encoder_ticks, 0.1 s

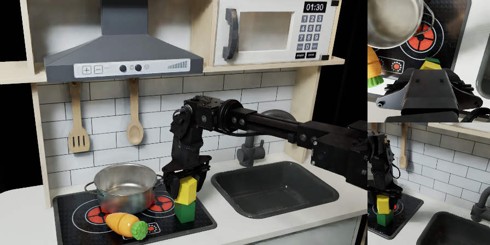R joints 13 4 3 -1 74 6, 329 76 69, 16 2 -99, 12 -99 0, 38. Camera -184 344 425, 83 -42 -37, -44 -90 4
2200,2098,2084,2039,2885,2122,38

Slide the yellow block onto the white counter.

2162,2068,2085,2045,2908,2080,0
